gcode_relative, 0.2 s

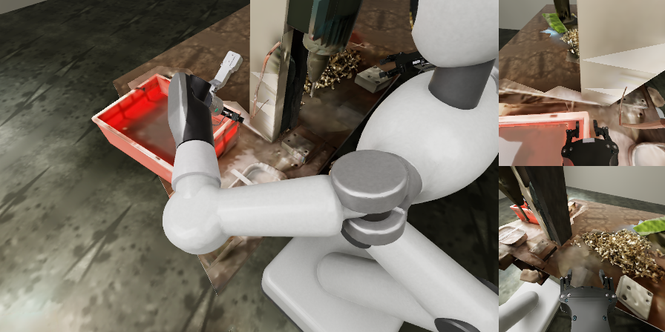R 256 -411 214, 74 41 -53, 49 -87 2, 69. L 508 76 133, 14 -61 -78, -97 -22 0, 36. Camera -19 520 788, 42 -42 -81, -70 -71 0

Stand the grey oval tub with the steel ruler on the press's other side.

T1 G91 G1 X-0.5 Y33.9 Z-29.8 A1.1 B-1.4 C10.6 S60.3
T2 G91 G1 X-9.0 Y8.5 Z16.6 A-1.2 B-0.5 C-0.9 S38.6
